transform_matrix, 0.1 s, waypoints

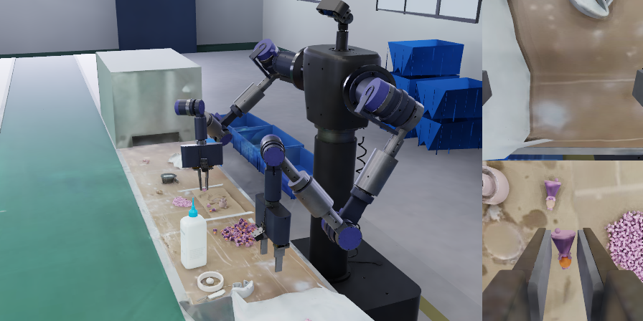R 422 -161 73, 2 17 -98, 99 -11 0, 15. L 412 475 105, 0 -1 -100, 2 -100 1, 90. Camera 944 1675 877, -32 -88 -34, -94 35 0
right matrix: 0.104 0.994 0.022 0.422 0.979 -0.106 0.174 -0.161 0.176 0.004 -0.984 0.073; gripper: 0.015
left matrix: 1.000 0.017 -0.001 0.412 0.017 -1.000 -0.009 0.475 -0.001 0.009 -1.000 0.105; gripper: 0.090

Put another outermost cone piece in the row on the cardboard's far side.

right matrix: 0.121 0.992 0.026 0.424 0.977 -0.124 0.172 -0.184 0.174 0.004 -0.985 0.039; gripper: 0.000
left matrix: 1.000 0.016 -0.002 0.411 0.016 -1.000 -0.010 0.473 -0.002 0.010 -1.000 0.104
